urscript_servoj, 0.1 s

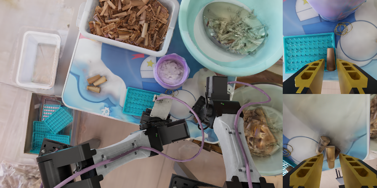R joints 13 97 55 -48 0 33, 267 -170 33, 0 0 -100, -34 -94 0, 37. L joints -59 102 53 -28 -23 -57, 226 -20 23, 44 2 -90, 2 -100 -2, 27. Camera 196 27 963, 9 2 -100, 26 -96 0
servoj([0.2219, 1.7008, 0.9561, -0.8312, 0.0001, 0.5676]) # right
rq_move(156) # right
servoj([-1.0217, 1.7789, 0.9207, -0.4826, -0.3948, -0.9896]) # left
rq_move(181) # left

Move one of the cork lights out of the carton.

servoj([0.2219, 1.7008, 0.9561, -0.8306, -0.0009, 0.5667]) # right
rq_move(159) # right
rq_move(185) # left
